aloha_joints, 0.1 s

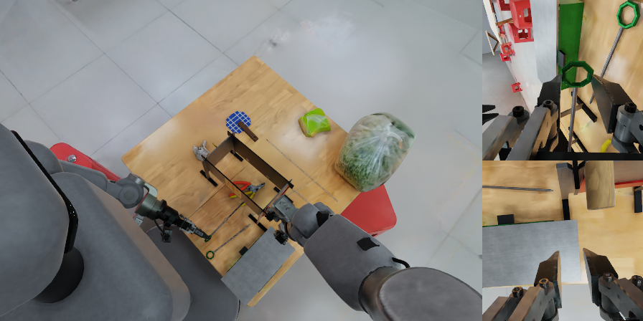R joints 62 62 -132 114 70 -15 -16, 356 -151 185, -1 18 -98, 100 7 0, 24. L joints 85 -38 13 -113 93 -15 -7, 180 5 96, 31 -82 -49, -4 50 -86, 29. Camera 171 -177 1111, 26 28 -93, 73 -68 0
[1.485, -0.662, 0.222, -1.965, 1.629, -0.266, -0.119, 0.32, 1.081, 1.084, -2.306, 1.990, 1.228, -0.262, -0.287, 0.27]

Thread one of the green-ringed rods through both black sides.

[1.474, -0.665, 0.218, -1.967, 1.617, -0.279, -0.109, 0.00, 1.081, 1.084, -2.306, 1.990, 1.228, -0.262, -0.287, 0.29]
